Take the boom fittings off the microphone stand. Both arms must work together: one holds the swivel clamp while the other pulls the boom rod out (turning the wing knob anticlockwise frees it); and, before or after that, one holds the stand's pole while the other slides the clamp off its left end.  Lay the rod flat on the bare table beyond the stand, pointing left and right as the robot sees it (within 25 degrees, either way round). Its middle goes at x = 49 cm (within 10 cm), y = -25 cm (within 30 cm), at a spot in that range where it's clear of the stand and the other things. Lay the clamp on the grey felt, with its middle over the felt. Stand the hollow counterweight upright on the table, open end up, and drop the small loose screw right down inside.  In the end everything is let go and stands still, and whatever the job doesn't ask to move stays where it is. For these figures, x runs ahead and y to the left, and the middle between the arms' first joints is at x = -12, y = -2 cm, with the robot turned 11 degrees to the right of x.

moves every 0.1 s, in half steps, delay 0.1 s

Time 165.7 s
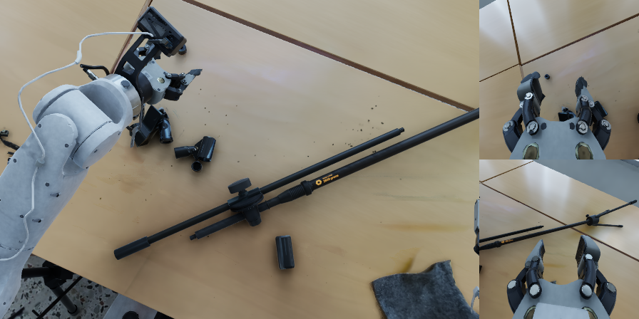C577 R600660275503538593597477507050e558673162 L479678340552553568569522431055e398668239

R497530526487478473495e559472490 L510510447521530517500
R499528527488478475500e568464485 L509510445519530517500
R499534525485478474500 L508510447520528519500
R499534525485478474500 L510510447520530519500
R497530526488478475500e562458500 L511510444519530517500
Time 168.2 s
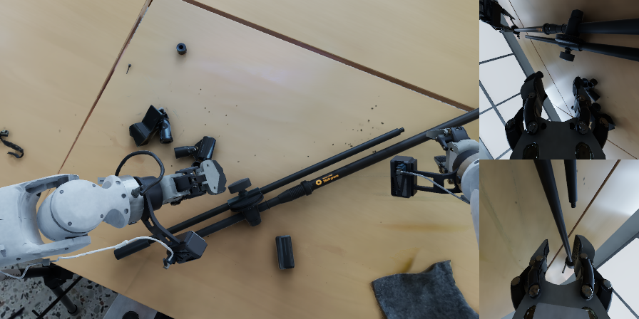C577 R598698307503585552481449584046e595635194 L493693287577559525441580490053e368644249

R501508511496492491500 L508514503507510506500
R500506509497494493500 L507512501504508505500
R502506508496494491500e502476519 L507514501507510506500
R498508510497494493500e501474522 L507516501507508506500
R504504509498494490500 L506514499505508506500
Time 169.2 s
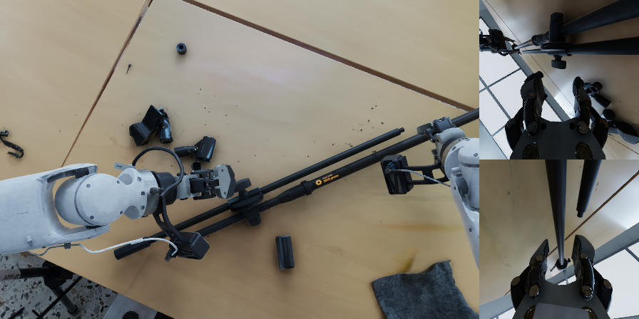C577 R597703311509588548465458584046e593630203 L496699288575563520434575508053e373645254

Re502488504
R504498500
R504498500
hold
hold
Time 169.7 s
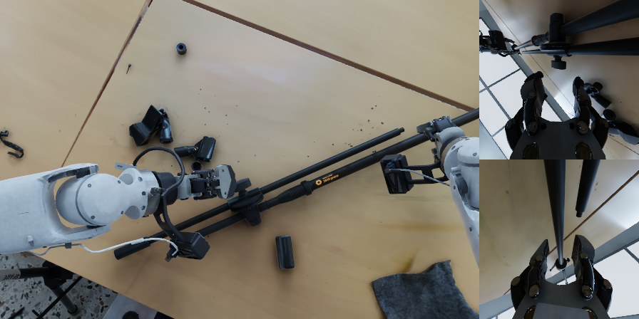C577 R597702311509587548465458584046e593629203 L496700288575563520434575508053e373645254

hold
hold
hold
hold
R502518510 L516512501
R503532516 L528520502
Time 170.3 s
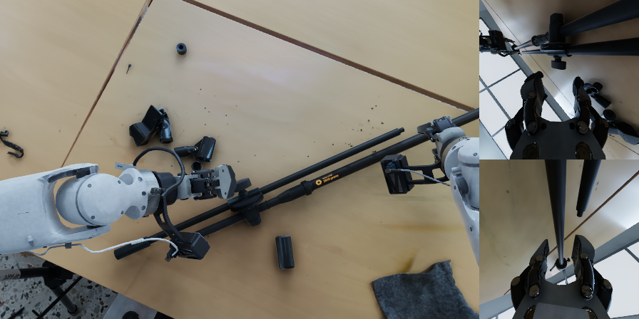C577 R598703312509587548465457583046e593629204 L497700288574564520434575508053e374646255

R500536513 L529520500
R500532509 L523518502
R502526508 L519514502502502499500
R501522506 L514512502
R498516505e493494514 L512508501
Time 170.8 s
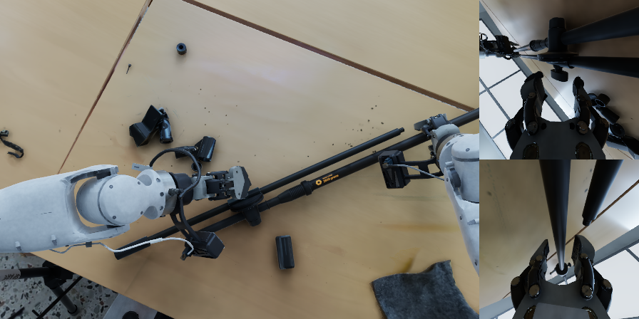C577 R599710315509587548465458584046e590631208 L502705289575563520434575509053e379650256

R497516504e493492514 L510508502e509498514
R501512506 L511506504e509496514
R501510506 L508506503
R498506505 L507502501
R497506504 L504502500
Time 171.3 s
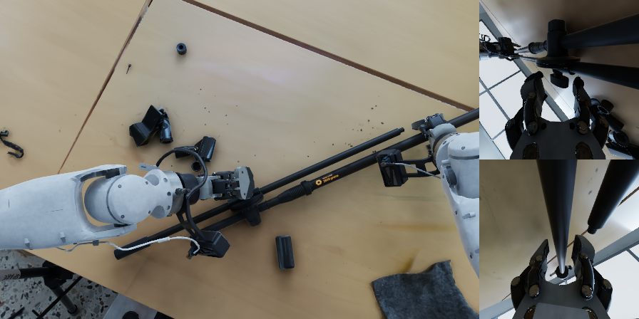C577 R599713316509587548465458584046e589630211 L505707289575563519434575509053e381650257

R496504502500500500460 L502500504500500500460
R496502500500500500460 L501500502500500500460
R497502499500500500467 L501498502500500500460
R496502500498500501478 L502498499499500498477
R496502500498500501478 L500498500500500500482
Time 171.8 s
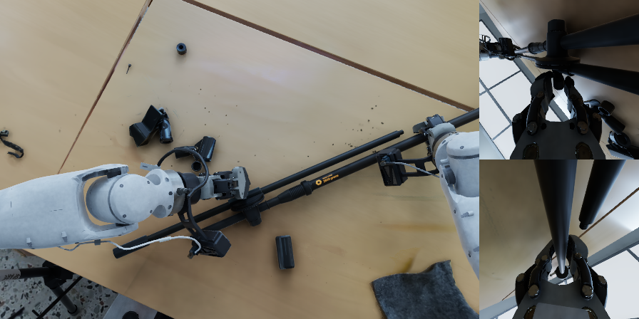C577 R599713316510587548465458584023e588631211 L505707289575563520434575509019e382651258

R496502500500500500478 L500498500500500500482
R497502499 L500500500500500500482
R497502499 L500500500494494512490
R497502499 L498502501490488525490
L500500500489486527490
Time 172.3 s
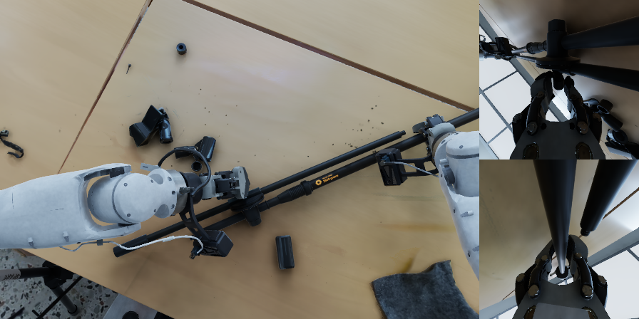C577 R599713316510587548465458584023e588630211 L504707289568571520428569503019e385651260

L500500500487486528490
Re502488504 L500500500487486528490e549476561
Re502488504 L500500500487484528490e551430602
L498500501491488533490e562404612
L495500504490488536490e576406599
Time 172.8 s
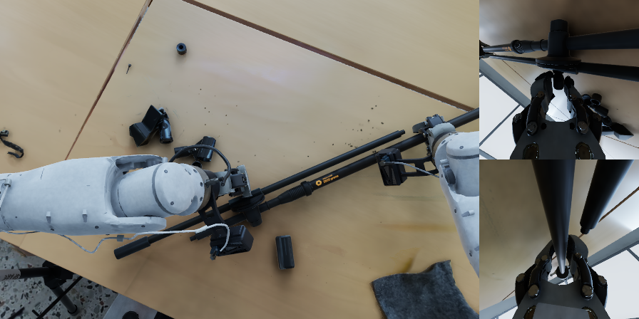C577 R599713316510587548465458584023e588629212 L504708289546587518415549484019e397645272

L495500504488488536490e582414581
L495500504490488536490e584428560
L498500505491488533490
L498500505490488531490
L500500504490488529490e577446523
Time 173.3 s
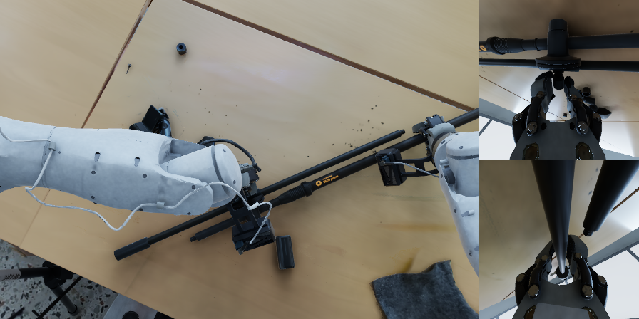C577 R599713316510587548465458584023e588629212 L503708288517598510407519467019e416628286

L498500505490488529490e579442518
L498500505490486531490
Re501488506 L498500505490486531490
Re501488506 L500500504495494518490e555456500
L501500506e521476501
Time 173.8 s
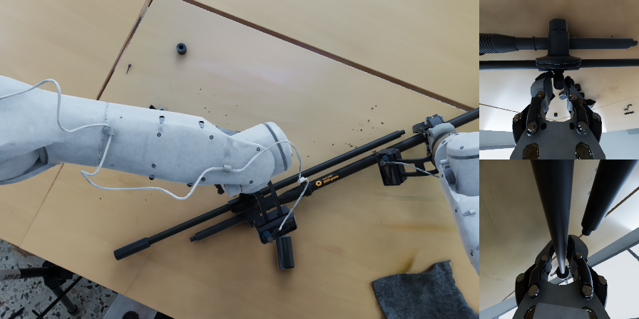C577 R599713316509587548466458584023e589628212 L502708288492600501410493457019e433618289

L500500504
hold
L499500503500500500520
L499500503500500500520
L499500503500500500517
